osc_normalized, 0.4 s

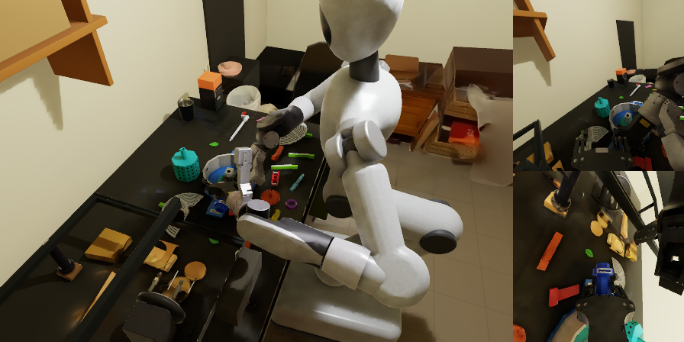R 373 181 110, 41 67 -62, 75 15 65, 33. L 378 222 235, 71 -64 -28, -70 -66 -27, 61. Camera 44 879 976, 21 -69 -69, -96 -29 0

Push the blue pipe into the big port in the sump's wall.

[0.498, -0.260, 0.047, -0.055, -0.376, -0.042, 1.00, 0.199, -0.137, -0.147, 0.330, 0.124, -0.215, -0.75]
